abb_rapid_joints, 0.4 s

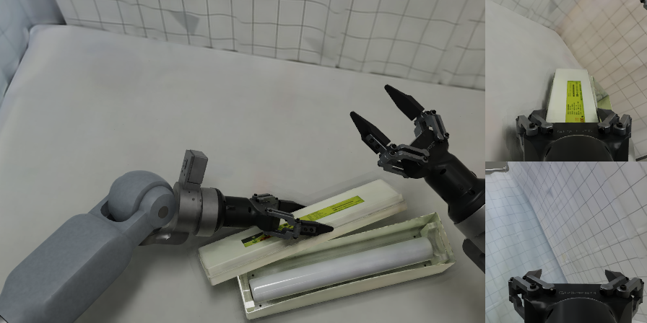R joints -75 60 30 103 56 -19 -47, 478 -129 301, 59 79 16, 75 -45 -49, 102. L joints 65 -69 -1 -86 -46 38 34, 391 -105 46, 20 -92 -32, -55 -38 75, 87. Camera 67 -35 990, 39 7 -92, 18 -98 0
T_ROB_R: MoveAbsJ [-74.6,59.7,30.1,102.6,55.6,-18.8,-46.6], vmax, fine, tool0;
T_ROB_R: g_MoveTo 101.8;
T_ROB_L: MoveAbsJ [64.8,-69.1,-1.3,-85.6,-46.4,38.0,33.8], vmax, fine, tool0;
T_ROB_L: g_MoveTo 87.5;

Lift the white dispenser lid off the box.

T_ROB_L: MoveAbsJ [64.8,-68.9,-1.1,-85.6,-46.5,37.9,34.1], vmax, fine, tool0;
T_ROB_L: g_MoveTo 52.6;
